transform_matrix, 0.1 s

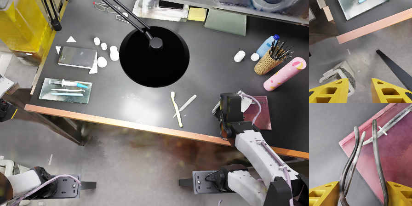R 261 -356 59, 51 -36 -78, -61 -79 -4, 48. L 240 415 169, 22 -14 -97, -50 -86 1, 23. Camera 1 -1 873, 34 -7 -94, -3 -100 7
right matrix: 0.601 -0.615 0.510 0.261 -0.500 -0.788 -0.360 -0.356 0.623 -0.039 -0.781 0.059; gripper: 0.048
left matrix: 0.835 -0.505 0.219 0.240 -0.486 -0.863 -0.139 0.415 0.259 0.010 -0.966 0.169; gripper: 0.023

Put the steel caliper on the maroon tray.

right matrix: 0.419 -0.808 0.413 0.266 -0.617 -0.588 -0.524 -0.393 0.666 -0.035 -0.745 0.067; gripper: 0.044
left matrix: 0.834 -0.507 0.220 0.240 -0.487 -0.862 -0.139 0.415 0.260 0.009 -0.966 0.169
